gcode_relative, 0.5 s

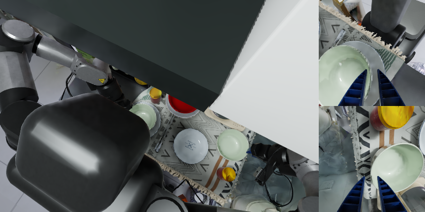R 333 -460 103, 0 17 -99, 0 99 17, 26. L 183 109 83, -33 -45 -83, -60 78 -19, 21. Camera 89 -132 963, 26 15 -96, 50 -87 0

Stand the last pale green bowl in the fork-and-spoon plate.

T1 G91 G1 X0.0 Y0.0 Z0.0 A0.0 B0.0 C0.0 S26.4
T2 G91 G1 X-1.8 Y2.7 Z13.4 A0.0 B0.0 C0.0 S22.4
